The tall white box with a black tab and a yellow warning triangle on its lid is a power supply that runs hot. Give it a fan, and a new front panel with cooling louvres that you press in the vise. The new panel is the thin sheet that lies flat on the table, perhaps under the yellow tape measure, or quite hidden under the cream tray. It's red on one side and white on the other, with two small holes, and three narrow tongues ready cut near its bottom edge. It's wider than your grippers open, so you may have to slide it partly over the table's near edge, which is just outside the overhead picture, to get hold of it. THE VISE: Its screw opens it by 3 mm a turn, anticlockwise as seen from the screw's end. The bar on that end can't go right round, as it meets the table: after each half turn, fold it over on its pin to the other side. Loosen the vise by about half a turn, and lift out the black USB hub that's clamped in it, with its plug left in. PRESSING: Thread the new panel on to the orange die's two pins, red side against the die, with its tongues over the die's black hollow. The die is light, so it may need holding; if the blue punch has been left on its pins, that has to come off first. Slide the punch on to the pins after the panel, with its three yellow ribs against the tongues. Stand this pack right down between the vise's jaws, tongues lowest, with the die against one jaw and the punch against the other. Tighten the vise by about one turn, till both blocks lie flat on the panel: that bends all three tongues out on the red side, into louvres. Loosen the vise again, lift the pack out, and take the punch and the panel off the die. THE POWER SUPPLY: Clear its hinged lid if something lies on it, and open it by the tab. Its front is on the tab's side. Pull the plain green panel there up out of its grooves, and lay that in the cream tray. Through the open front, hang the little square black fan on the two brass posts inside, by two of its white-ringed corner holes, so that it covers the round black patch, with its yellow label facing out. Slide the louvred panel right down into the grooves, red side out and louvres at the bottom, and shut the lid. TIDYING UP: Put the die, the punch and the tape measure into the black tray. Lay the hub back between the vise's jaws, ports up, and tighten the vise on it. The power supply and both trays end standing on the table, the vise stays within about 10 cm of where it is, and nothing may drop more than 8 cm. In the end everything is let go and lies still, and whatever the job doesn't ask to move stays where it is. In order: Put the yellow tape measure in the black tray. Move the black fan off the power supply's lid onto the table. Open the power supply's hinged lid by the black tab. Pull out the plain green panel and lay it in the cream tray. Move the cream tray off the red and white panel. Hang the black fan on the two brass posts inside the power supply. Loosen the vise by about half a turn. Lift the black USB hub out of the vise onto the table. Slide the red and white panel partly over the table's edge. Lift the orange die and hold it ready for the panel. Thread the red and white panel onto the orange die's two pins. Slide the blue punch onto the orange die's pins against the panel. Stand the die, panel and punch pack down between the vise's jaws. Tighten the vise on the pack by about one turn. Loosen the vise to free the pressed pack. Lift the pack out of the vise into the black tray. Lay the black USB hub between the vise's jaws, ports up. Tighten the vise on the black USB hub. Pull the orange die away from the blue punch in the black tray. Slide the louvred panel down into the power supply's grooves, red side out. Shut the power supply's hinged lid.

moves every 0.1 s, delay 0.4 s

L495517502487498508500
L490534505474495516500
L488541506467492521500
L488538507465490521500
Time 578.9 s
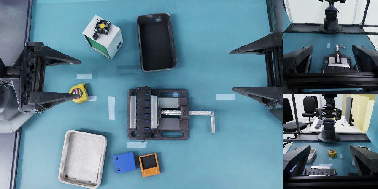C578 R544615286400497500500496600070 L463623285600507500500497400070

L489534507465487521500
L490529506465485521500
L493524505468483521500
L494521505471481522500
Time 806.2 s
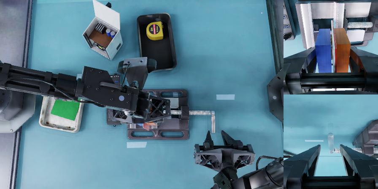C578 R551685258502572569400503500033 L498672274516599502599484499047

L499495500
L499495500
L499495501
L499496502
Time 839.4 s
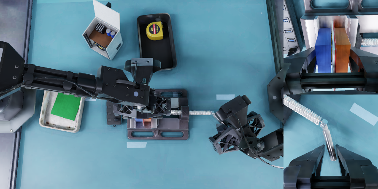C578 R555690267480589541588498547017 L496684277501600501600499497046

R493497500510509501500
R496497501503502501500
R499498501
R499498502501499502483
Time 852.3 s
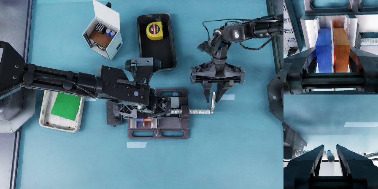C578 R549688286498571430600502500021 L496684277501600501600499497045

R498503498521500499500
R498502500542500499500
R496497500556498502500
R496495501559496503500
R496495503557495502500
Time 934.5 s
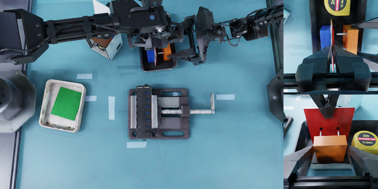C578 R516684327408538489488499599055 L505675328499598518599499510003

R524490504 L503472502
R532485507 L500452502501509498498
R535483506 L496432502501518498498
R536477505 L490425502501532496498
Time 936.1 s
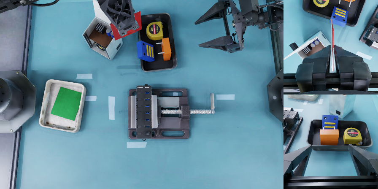C578 R538666330408537489487497599064 L486641329518598505532499405003

R503502500 L461511500499541498498
R503502500 L467520499499528498498
R503502500 L474527498498515499498
R503502500 L488519498498506499498
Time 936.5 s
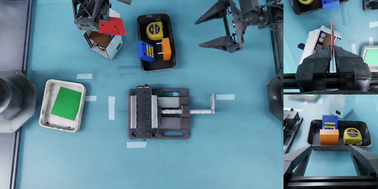C578 R538666330408537489487497599064 L474641329519598494476499403003

R503502500 L497508497
R503503501 L501502498
R502502501 L502501498
R502501501 L503501498
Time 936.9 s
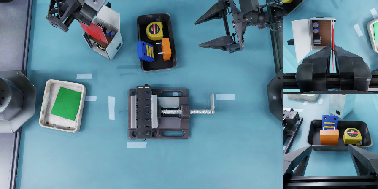C578 R538666330408537489487497599064 L462648329517598488447498415003

L503500498
L503500498
R501501502 L503500498
R501501502 L503500498
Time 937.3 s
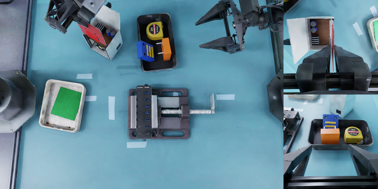C578 R538666330408538489488498599064 L461649329517598487446498416003

L503500498
L503500498
L503500498
L503500498
L503500498
L503500498
L503500498
L503500498
L503500498
L503500498
L503500498
L503500498
L503500498
L503500498
L503500498
L502500498
L502502499
L501504499498501499498
L501503499
L502502499
L502502499
L502502499
L502502499
L503501498
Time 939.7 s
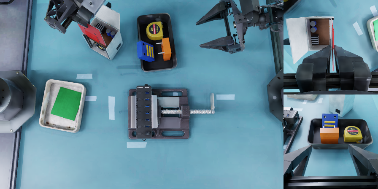C578 R539666330408538490488498599064 L461649329517598487446498416003

L503502498
L502502498
L502501499
L502502499
L502502499
L502501499
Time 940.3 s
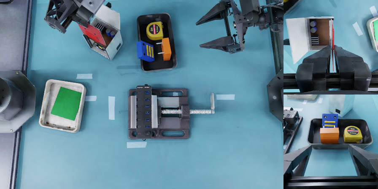C578 R539666330408538490488498599064 L461649329517598486446498416003

L502502499
L502502499
L502502499
L502502499
L502502499
L502502499
L502502499
L502502499
L502502499
L502502499
L502502499
L502501499
L502502499
L502503499
L502505499
L501505499
L501505499
L502503499
L502502499
L502503499
L501502499
L501503499
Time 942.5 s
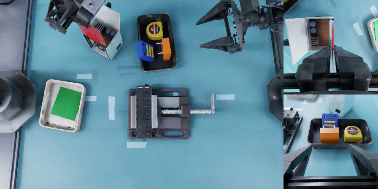C578 R539666330408538490488498599064 L461650329518597486445498416003

L502503499
L502502499
L502502500
L502502499
L502502499
L501502499
L502502499
L502503499
L502502500
L502502499
L502502499
L502502499
L501503499
L502502499
L502502499
L502502499
L502502499
L502502499
L503505499
L503507499498500500498
L502507499
L501505499
L501504499
L501504500
L501504500
L501504500
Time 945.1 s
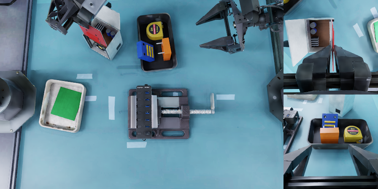C578 R539666330408538490488498599064 L461651328518597486446498416003

L501504500
L500504499
L500503499
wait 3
L500503499
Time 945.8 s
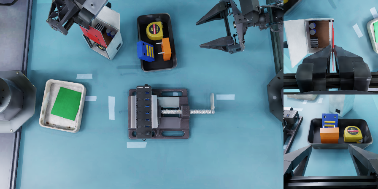C578 R539666330408538490488498599064 L461652328518597485446497416003

L500503500
hold
hold
hold
L500500499
L501499499
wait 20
L501499499501500501498
hold
hold
hold
hold
hold
hold
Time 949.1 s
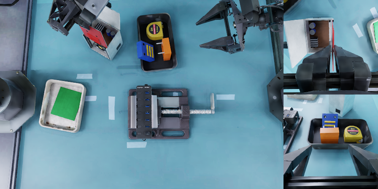C578 R539666330408538490488498599064 L461652328517597485446497416003

hold
hold
hold
hold
L499499500
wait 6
L498500502501499499498
L498499503
L497499503
L497499502
L498500501
L497500502
L498499502
L498499501
L498499501
L497500502
L497499502
L498499502
L498499502
L497499502
L498499501
L497499502
L497499502
L498499501
L498499502
L497499502
L497499502
L497499502
L498499501
L498499502
L497499502
L498500502
L498499502
L498499502
L497500502501499500498
L497500503
L497500502
L498500502
L497500503
L498500503
L497500502
L497500503
L498500502
L497500502
L498500502
L497500502
L497500502
L498500502
L498500502
L498500502
L497500502
L498500502
L498499502
L498500502
L498500502
L497500502
L497500502
L497500502
L497500502
L498500502
L498500502
L499500503501499501498
L498500502
L498500502
hold
hold
hold
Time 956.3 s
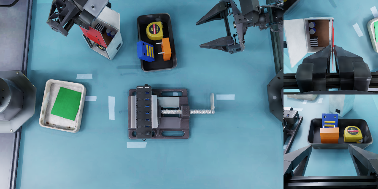C578 R539666330408538490488498599064 L461652328517598486446498416003

hold
hold
hold
L501502500
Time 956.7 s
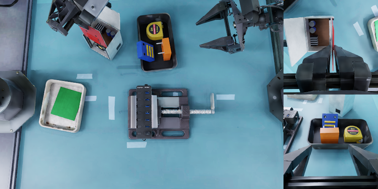C578 R539666330408538490488498599064 L461652329516598487446498416003

L501504499501499501498
L501505500
L500507499501500503498
L501509498501501503498
L502511498501501503498
L501510499
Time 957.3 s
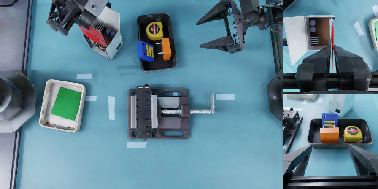C578 R539666330408538490488498599064 L461652329516598488447498415003

L501511499
L501512498501500502497
L501512499
L502512498501501503497
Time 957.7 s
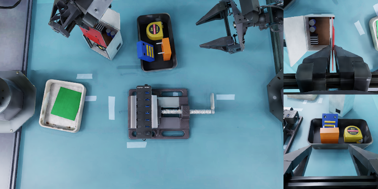C578 R539666330408538490488498599064 L461654329514598489447498415003

L501512498
L501511499
L500512498
L500513498
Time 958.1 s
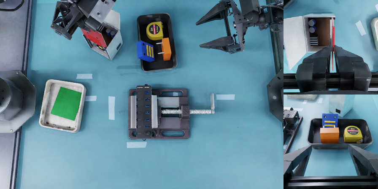C578 R539666330408538490488498599064 L461656329513599491448499415003

L500512498
L500512498
L500514498
L500513498
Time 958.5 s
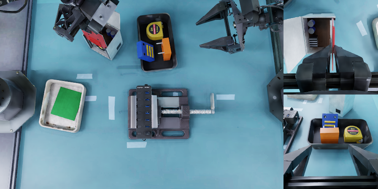C578 R539666330408538490488498599064 L461658329512599491448499415003

L499513499
L499514499
L499513499
L499513499
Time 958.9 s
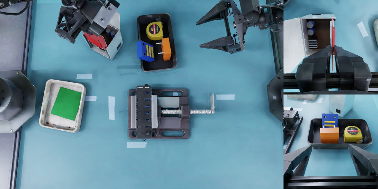C578 R539666330408538490488498599064 L462661329512599491448499415003

L499513499
L499513499
L498513499
L498513500
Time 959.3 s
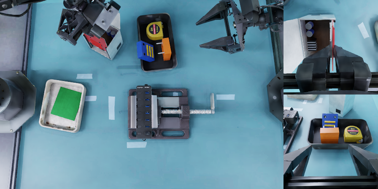C578 R539666330408538490488498599064 L462663328512599491448499415003

L498512500
L499512499
L499513499
L499512500
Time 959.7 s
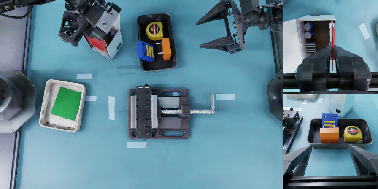C578 R539666330408538490488498599064 L462666328512599491448499415003

L498512499
L498512499
L499512499
L499512499
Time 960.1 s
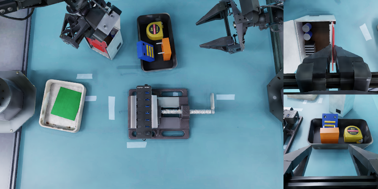C578 R539666330408538490488498599064 L462668328512599491448499415003

L499512499
L498512499
L498512499
L498512499
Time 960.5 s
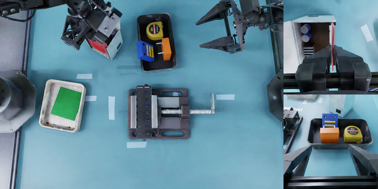C578 R539666330408538490488498599064 L462671328512599491448499415003

L498512499
L499512499
L498512499
L498512499
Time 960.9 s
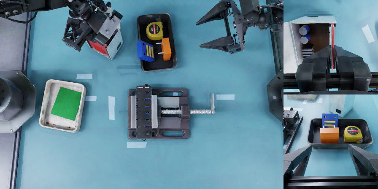C578 R539666330408538490488498599064 L462674328512599491448499415003

L498513499
L500500500500500500498
L500500500
hold
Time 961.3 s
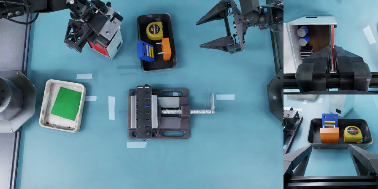C578 R539666330408538489488498599064 L462675328512599491448499415003

hold
L499502500500500501528
L500501500500500500528
L500501500500500500520
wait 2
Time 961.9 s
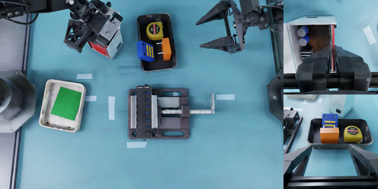C578 R539666330408538489488498599064 L462675328512599491448499415006

hold
hold
L499494500
L500485500
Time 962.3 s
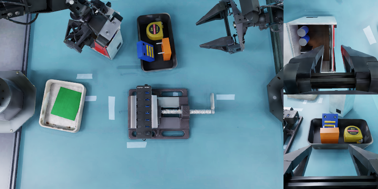C578 R539666330408538489488498599064 L462675328512599491448499415029

L501478500
L502472502
L505460507500487504510
L508450512499472509510
L510451514498464513506
L510459514497462515500
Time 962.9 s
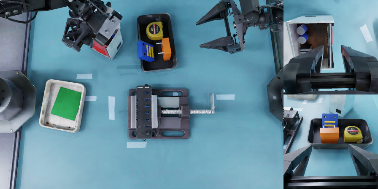C578 R539666330408538489488498599064 L461672328511599490448497415029

L512468516496461516500
L514473518496460516500
L516481522496460516500
L517487526496459516500
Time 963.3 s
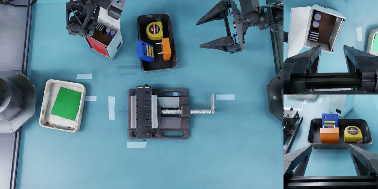C578 R539666330408538489488498599064 L463657333503600490484491402039

L518494530497459516500
L519497532496459516500
L519502533497464514500
L518505533497468512500
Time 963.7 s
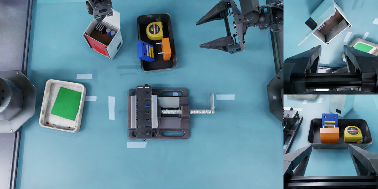C578 R539666330408538489488498599064 L468650340488598483537488408039

L511502521499481507500
L504498509500493502500
L499495506
L497495507
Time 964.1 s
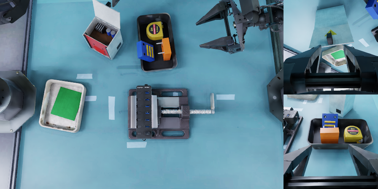C578 R539666330408538489488498599064 L475652352481594471578497438039

L497495506
L497495507502498499500
L496495507502498499500
L497495507
